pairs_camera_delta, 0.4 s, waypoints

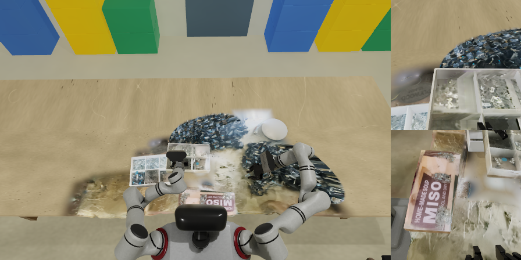R 289 236 1226, -56 45 69, -9 -87 49, 25. L -84 175 1321, -2 -14 99, 100 3 2, 2. Camera 1317, -1 -53 -85

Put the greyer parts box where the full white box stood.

R: position x=+0 y=+0 z=+0 rotation rx=+0.1 ry=+0.0 rz=+0.0 grip=+1 | L: position x=+57 y=+25 z=-15 rotation rx=-0.1 ry=+0.7 rz=+1.0 grip=-2
